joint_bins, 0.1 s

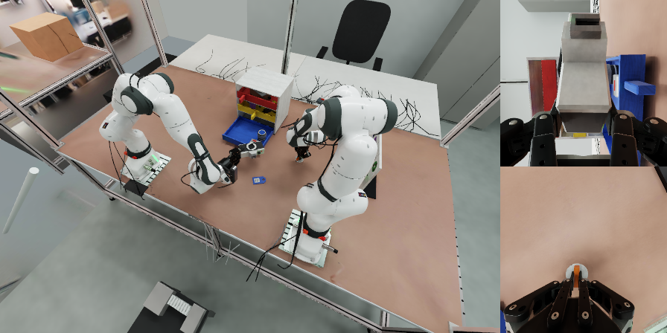R joints 23 6 3 -149 -4 155 61, 395 -333 59, 1 -1 -100, -55 -84 1, 12. L joints -77 35 -15 -127 107 89 -70, 233 -24 131, 96 -27 -3, -3 2 -100, 43. Camera -466 -403 1069, 53 25 -81, 43 -90 0

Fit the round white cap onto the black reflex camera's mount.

128 128 128 128 128 128 128 0 128 128 128 128 128 128 128 9
